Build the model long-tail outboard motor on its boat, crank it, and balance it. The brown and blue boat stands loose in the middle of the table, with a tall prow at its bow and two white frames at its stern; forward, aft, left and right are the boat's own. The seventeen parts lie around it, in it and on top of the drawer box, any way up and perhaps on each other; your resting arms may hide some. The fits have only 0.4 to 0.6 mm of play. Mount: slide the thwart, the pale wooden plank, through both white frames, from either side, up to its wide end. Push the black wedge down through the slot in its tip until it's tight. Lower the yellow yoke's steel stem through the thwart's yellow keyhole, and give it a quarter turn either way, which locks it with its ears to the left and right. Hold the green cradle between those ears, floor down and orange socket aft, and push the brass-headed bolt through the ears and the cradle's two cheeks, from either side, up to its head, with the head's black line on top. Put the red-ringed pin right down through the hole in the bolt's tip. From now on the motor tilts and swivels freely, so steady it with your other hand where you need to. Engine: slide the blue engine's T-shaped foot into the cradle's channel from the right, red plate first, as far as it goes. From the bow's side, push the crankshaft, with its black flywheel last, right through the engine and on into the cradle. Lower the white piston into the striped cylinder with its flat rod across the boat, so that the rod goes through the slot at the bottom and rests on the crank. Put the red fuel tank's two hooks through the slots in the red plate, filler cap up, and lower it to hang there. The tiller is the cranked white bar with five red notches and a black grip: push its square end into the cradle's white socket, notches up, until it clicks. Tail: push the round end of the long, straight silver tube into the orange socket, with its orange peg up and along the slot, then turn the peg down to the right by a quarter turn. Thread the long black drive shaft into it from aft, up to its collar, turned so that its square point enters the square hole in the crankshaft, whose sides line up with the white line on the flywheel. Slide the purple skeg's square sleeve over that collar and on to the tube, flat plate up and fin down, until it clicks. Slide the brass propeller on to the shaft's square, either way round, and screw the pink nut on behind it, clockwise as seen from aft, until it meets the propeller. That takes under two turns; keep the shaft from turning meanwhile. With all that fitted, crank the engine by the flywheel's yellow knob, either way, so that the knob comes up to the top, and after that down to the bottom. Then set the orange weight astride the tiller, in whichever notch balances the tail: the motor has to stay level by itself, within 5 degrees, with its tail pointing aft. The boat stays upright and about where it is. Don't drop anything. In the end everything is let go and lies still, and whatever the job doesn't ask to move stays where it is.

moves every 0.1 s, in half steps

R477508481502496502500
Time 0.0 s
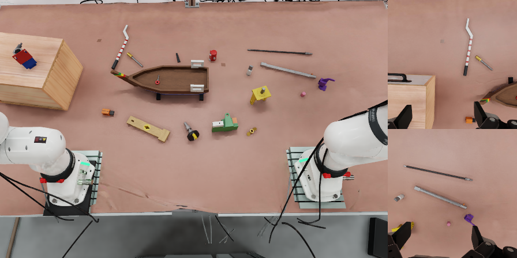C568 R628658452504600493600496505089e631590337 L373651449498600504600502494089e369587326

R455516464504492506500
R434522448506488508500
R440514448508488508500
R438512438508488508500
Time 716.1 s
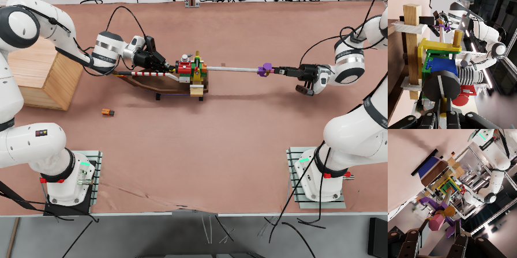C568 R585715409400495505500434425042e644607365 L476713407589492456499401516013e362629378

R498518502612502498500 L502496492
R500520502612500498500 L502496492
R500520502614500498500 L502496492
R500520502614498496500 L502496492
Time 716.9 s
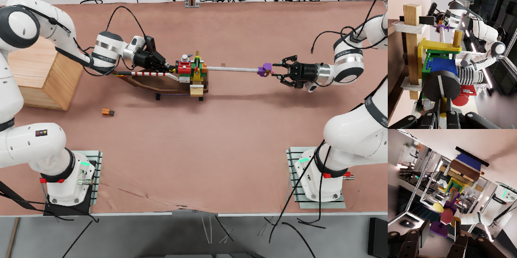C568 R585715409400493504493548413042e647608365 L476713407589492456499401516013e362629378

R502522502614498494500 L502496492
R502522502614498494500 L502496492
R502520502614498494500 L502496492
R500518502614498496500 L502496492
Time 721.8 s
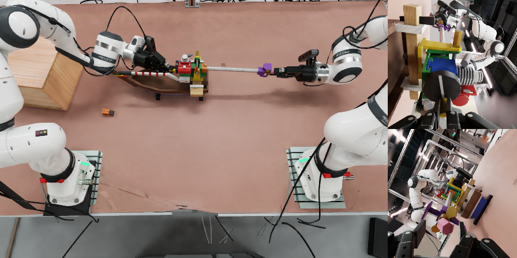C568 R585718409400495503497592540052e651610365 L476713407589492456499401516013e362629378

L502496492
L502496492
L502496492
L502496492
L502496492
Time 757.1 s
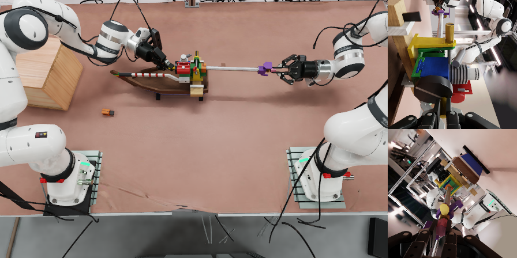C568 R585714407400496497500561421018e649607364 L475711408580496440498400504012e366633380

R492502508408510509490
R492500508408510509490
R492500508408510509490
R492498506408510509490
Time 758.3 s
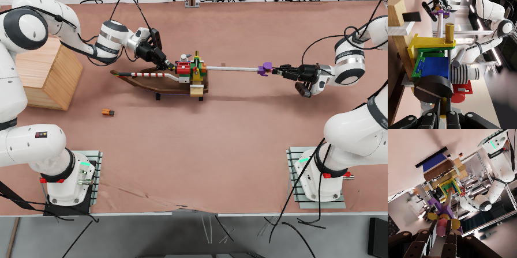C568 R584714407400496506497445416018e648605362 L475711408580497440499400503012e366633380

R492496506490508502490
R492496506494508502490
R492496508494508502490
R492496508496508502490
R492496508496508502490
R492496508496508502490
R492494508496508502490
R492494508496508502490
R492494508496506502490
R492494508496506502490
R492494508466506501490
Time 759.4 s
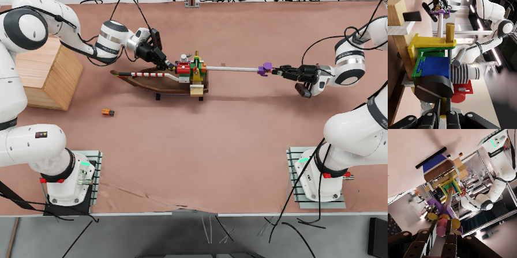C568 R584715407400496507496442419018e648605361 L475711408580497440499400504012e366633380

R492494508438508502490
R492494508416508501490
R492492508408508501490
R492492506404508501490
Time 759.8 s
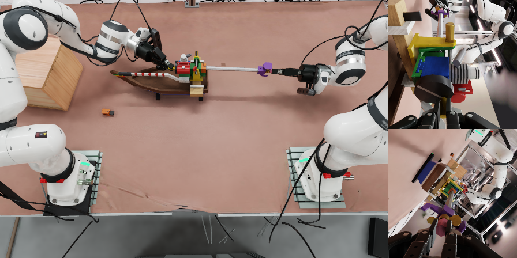C568 R584715407400499508496415448018e646603360 L475711408580497440499400504012e366633380

R492492506404508501490
R492492506402508501490
R492492506402508503490
R492492508402508503490
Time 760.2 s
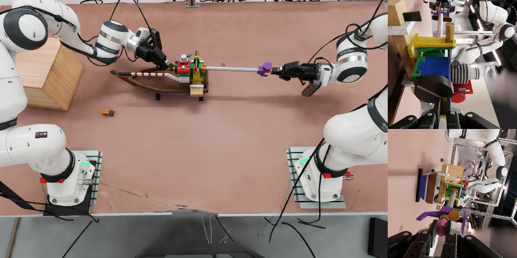C568 R584715407400504508495400495018e645601357 L475711408580497440499400504012e366633380

R492492506402508503490
R494492506402508503490
R494492504402506503490
R494492502402506503490
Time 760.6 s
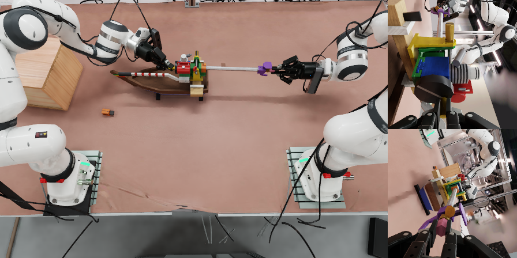C568 R584715408401507507496408539018e643599355 L475711408580497440499400504012e366633380

R494492500404504503490
R494492500404502503490
R494492500404500503490
R494492502432500504490
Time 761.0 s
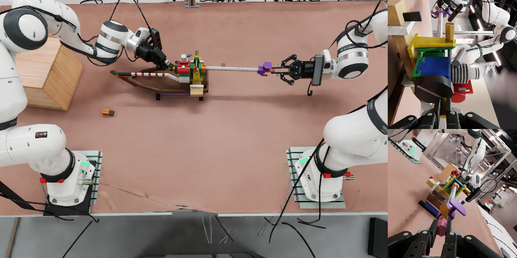C568 R584715408401510506498438578018e642599354 L475711408580497440499400504012e366633380

R494492502460498503490e464504513
R494492506480498503490
R494490508488500506490
R494490510492502506490e506504506
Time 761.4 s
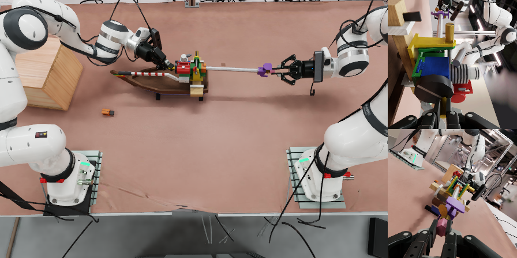C568 R584714406401512502495450586018e635598355 L475711408580497440499400504012e366633380

R496492514494504506490e516506507
R495496516494504506490e526506507
R495496516494504506490
R496496514494504504490e520506507
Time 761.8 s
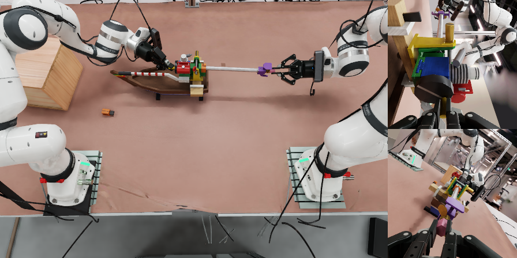C568 R584714407401511502496450587018e635598355 L475711408580497440499400504012e366633380

R496498514494504504490e518506507
R496498512494504504490e520506507
R496496512494504504490e524506505
R496496512494504504490e524506505
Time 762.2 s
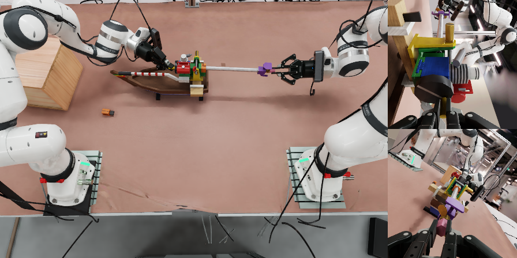C568 R584714407401510502497450587018e635598355 L475711408580497440499400504012e366633380

R496498512494502504490e520504505
R496500512494502502490e518504505
R496500512494502502490e518504505
R496500512e516504505
R496500512e516504505
R496500512e516504505
R498500512496502504490
R500500512
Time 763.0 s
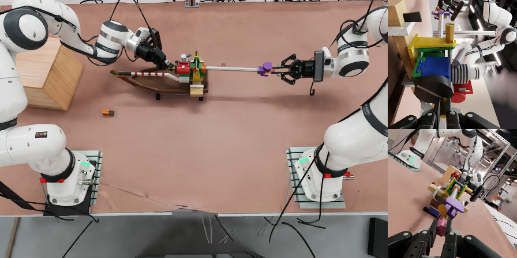C568 R584714407401510503497450587018e635599355 L475711408580497440499400504012e366633380

R500500512496502504532
R500500510496502504532
R498500510496502504532
R504504514496504502523
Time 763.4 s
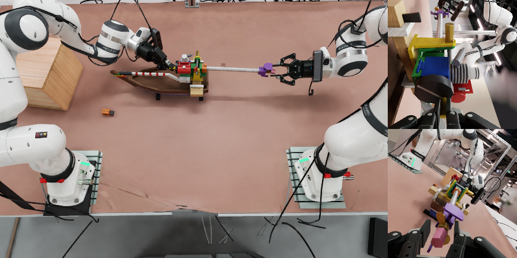C568 R582713406400509501496450587039e635599355 L476711408580497440499400503012e367633380

R511506516496506500511 L496500500
R517506517496506500500 L496500500
R518506513496506500500 L496500500
R512504508e510504504 L496500500
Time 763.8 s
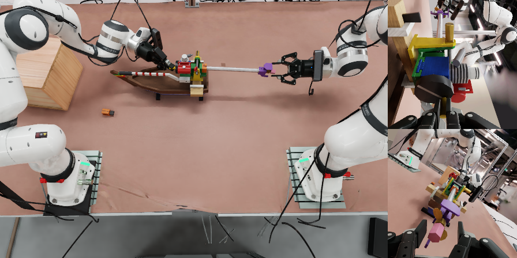C568 R583714408400509503498451587050e634599356 L476711408580497440499400503012e367633380

R504502502e510502500 L496500500
Re508500498 L496500500
L496500500
L496500500
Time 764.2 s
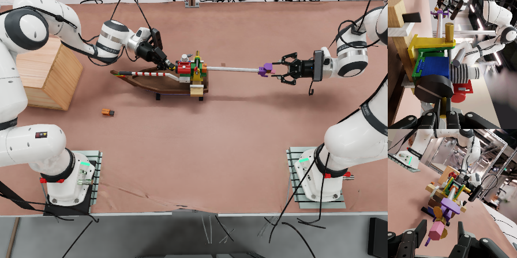C568 R583714408400509503499451587050e634600357 L476711408580497440499400503012e367633380

R502500500534500501500 L496500500
R502500498570500502500 L496500500
R502502496602500504500
R500504494620498504500
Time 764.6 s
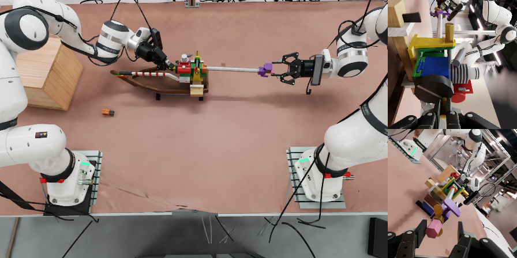C568 R583714409400508505498434575050e635600357 L476711408580497440498400504012e366633380

R500504490626498504500
R500504490628498504500e521518521
R500504494628496502500e523518521
R502502498630496503500
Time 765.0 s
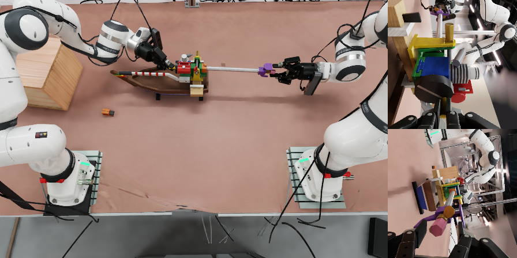C568 R583715408400502506499401517050e637602360 L476711408580497440498400504012e366633380

R504498500630496501500
R504498500630496499500
R502500496630496497500
R500500494630496495500
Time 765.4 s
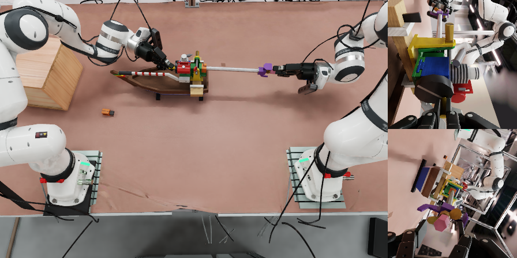C568 R583715409400500506498407464050e638604362 L476711408580496440498400504012e366633380

R502500492630496495500
R502498492630496495500
R504498492630498495500
R504500490630498495500
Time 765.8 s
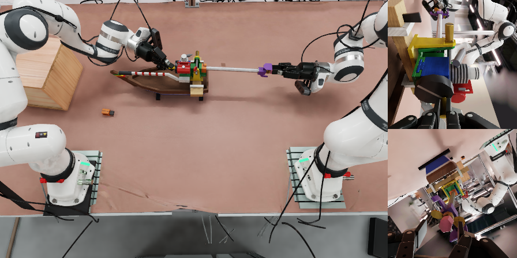C568 R583715409400500506495445417050e638605363 L476711408580496440498400504012e366633380

R504500490630496495500
R504500490630496495500
R502500490630496493500
R502500488630496493500
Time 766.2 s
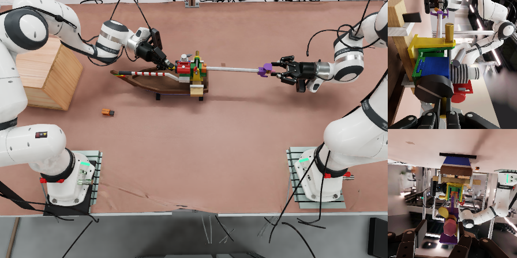C568 R583715410400499506494503400050e639605363 L475711408580496440498400504012e366633380

R504500486630496493500
R504502486630496493500
R504502486630496493500
R504502486630496493500
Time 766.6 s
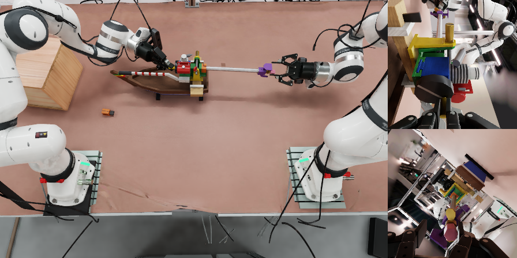C568 R583714410400499507494566425050e640605363 L475711408580496440498400504012e366633380

R504504486630496491500
R504504486630496491500
R504504486630496491500
R505504484630494489500
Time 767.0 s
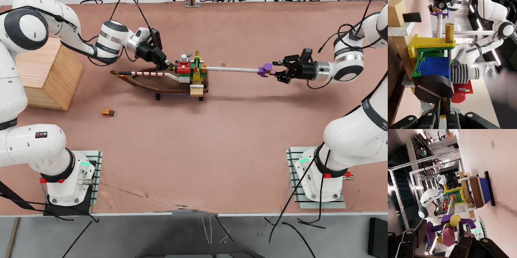C568 R583714410400498507496595469050e640605363 L475711408580496440498400504012e366633380

R507506484630494489500
R507506484630494489500
R507506484632496489500
R505506484632496489500
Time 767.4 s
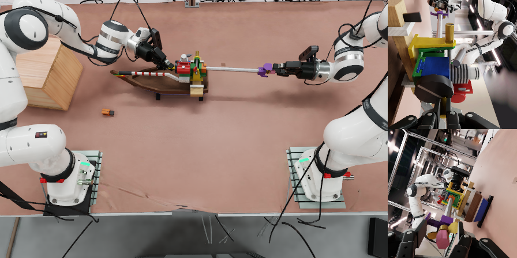C568 R583714410400497507500593537050e641605363 L475711408580496440498400504012e366633380

R505506482631496487500
R505508482631496487500e518492487
R505506480596494489500e516492487
R507504480560494490500
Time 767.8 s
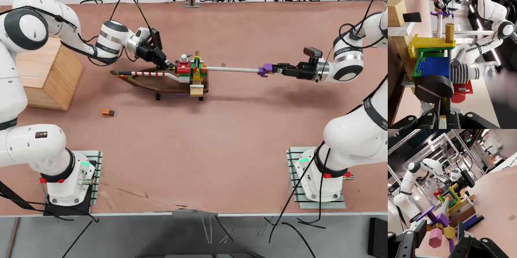C568 R583714410400497507504562578050e642605363 L475711408580496440498400504012e366633380

R507504482534494493500
R507504482524494493500
R505504480520494493500
R503504480518494493500
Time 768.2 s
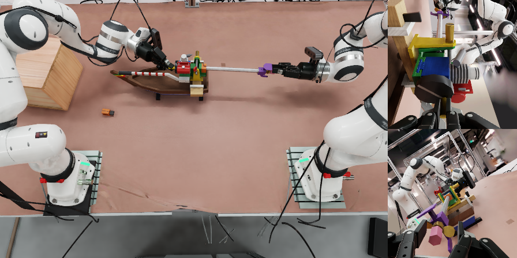C568 R583715410400498506504557582050e643605363 L475711408580496440498400504012e366633380

R503502484516496495500
R502498490512498496500
R502496494508498496500
R502494496
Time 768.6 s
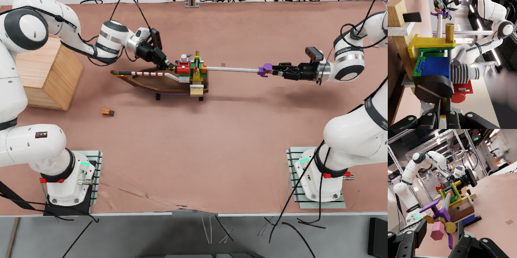C568 R584715408400499504503552585050e643605362 L475711408580496440498400504012e366633380

R500494496
R498496496
R498500496
R498502496
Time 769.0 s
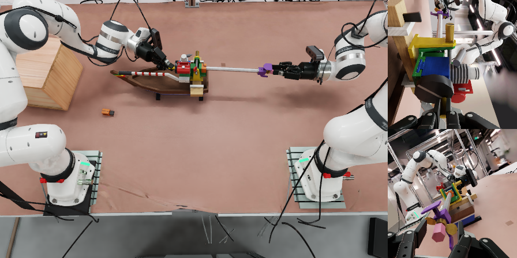C568 R584714408400500504503551586050e643604361 L475711408580496440498400504012e366633380

hold
hold
hold
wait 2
R500502502470500503500
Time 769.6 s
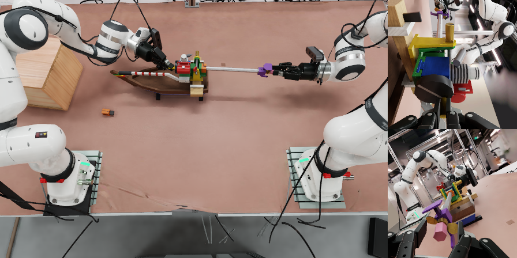C568 R584714408400500504503552585050e643604361 L475711408580497440498400504012e366633380

R500502500442500504500
R500502500414500505500
R500504500398500506500
R500504498388500508490
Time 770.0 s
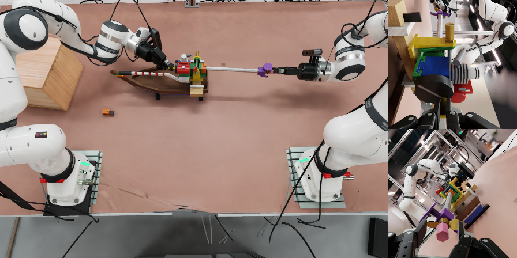C568 R583714408400500504502582557050e643604361 L475711408580497440499400504012e366633380

R502506498384500508490
R502506498390500510487
R502506498396500510500
R502506500416500509494
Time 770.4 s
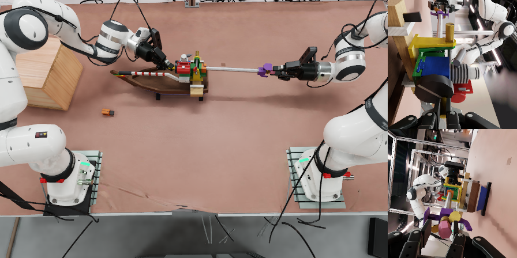C568 R584715407400501504501600505036e643604361 L475711408580497440499400504012e366633380

R500506500432500510500
R500506502456500508500
R498506502474500507500
R498506502486500506500
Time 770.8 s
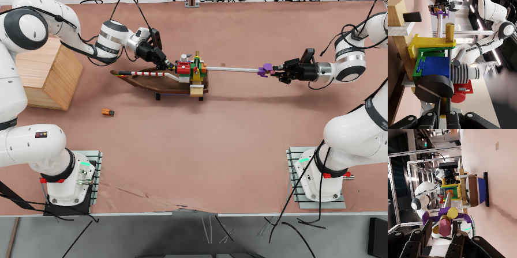C568 R584715407400500504500599483034e643604361 L475711408580497440499400504012e366633380

R498504502492500506500
R498504504494500506500
R498504504494502506500
R498506506496502506500
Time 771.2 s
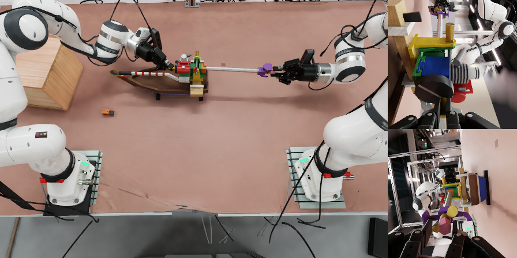C568 R584715406400499504499598481034e643604362 L475711408580497440499400504012e366633380

R500506508
R500504512
R500502512
R500500510
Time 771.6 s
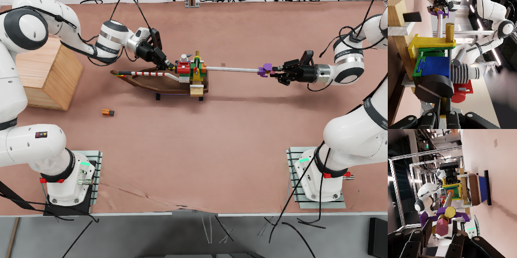C568 R584716407400498505497598479034e643606364 L475711408580497440499400504012e366633380

R500498506
hold
hold
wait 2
R500498496500500498494
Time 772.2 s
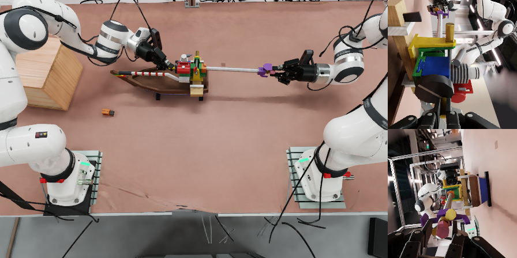C568 R584716407400498505497598480033e643606364 L475711408580497440499400504012e366633380

R500498496500500498494
R500498494500500498495
R500496494
R500496494500500498494
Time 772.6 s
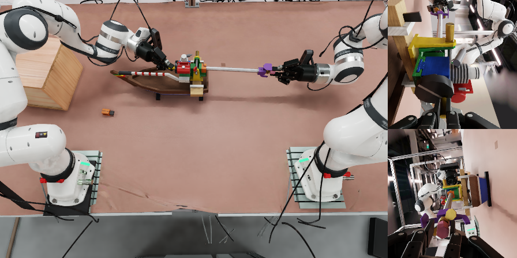C568 R584716407400498505497598480028e643606364 L475711408580497440499400504012e366633380

R500496494500500498494
R500496494500500498494
R500496494
R500496494
R500496494
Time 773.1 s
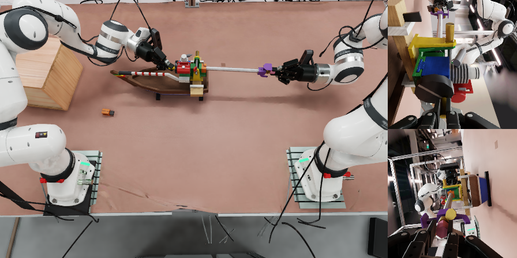C568 R584716407400498505497598480022e643606364 L475711408580497440499400504012e366633380

R500498494
R502498496
hold
hold
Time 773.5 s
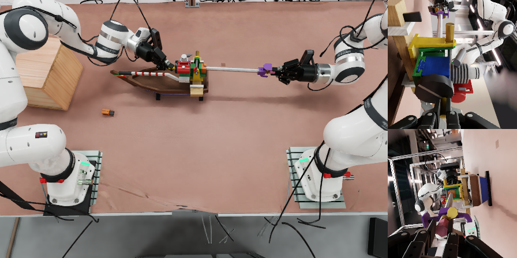C568 R584715407400498505497598480022e643605363 L475711408580497440499400504012e366633380

R502504500500498500478
R500504500500498500478
R500504500500498500479
R500502498500498500482
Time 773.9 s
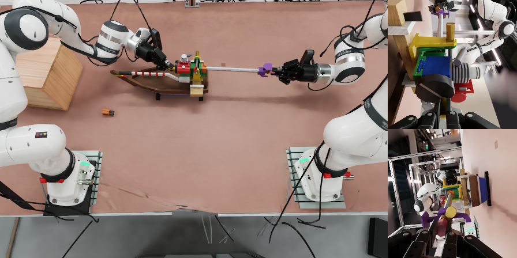C568 R584715407400499506497598480018e643605362 L475712408580497440499400504012e366633380

R500502498500498502482
R500502498500498502482
hold
hold
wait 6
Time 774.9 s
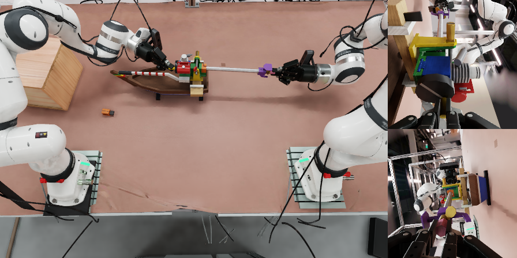C568 R584715406400498505497598480018e643605363 L475712408580497440499400504012e366633380

hold
hold
hold
hold
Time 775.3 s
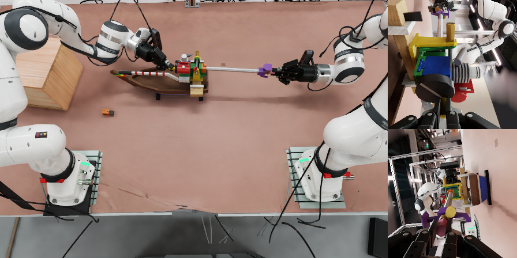C568 R584715406400498505497598480018e643606363 L475712408580497440499400504012e366633380

hold
hold
hold
hold
R502498500
R504498500
R506498500
R506498500
R506498500
R504498500
R504498500
R504498500
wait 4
R504498500
R504498500
R504498500
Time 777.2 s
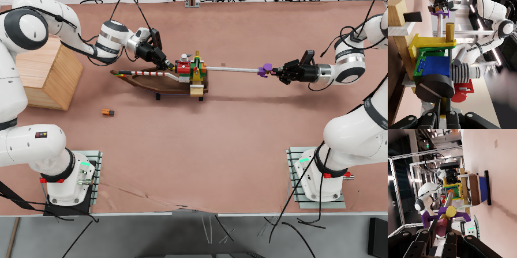C568 R585715407400498505497598480018e643606363 L475712408580497440499400504012e366633380

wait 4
R498500500
R500500500
hold
R502500500
R504500500
R504500500
hold
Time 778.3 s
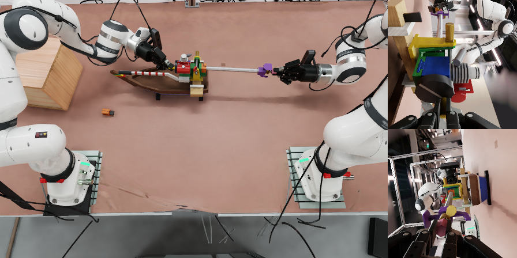C568 R586715407400498505497598480018e644606363 L475711408580497440499400504012e366633380

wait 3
R502500500
R504500500
R504500500
R504500500
R504502500
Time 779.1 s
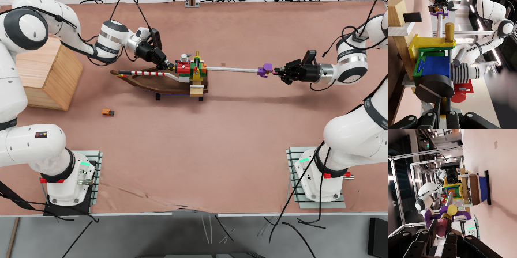C568 R587715407400498505497598480018e644606363 L475711408580497440499400504012e366633380

R504502500
hold
hold
hold
R500504498
R500504498
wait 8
R502504500
R506504500
R510502500
